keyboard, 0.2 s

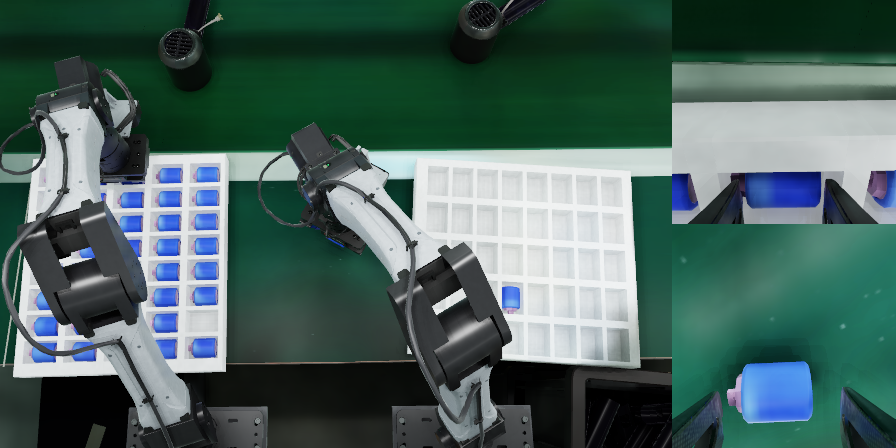R 8 1022 262, 1 100 -1, 87 -2 -49, 59. L -336 1019 354, 0 100 -1, 100 0 3, 40. Camera 1060, 0 97 26, 100 0 0

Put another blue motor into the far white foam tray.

R> a2 r16 w2 i1 L> a1 r14 w2 i1 j1 z11
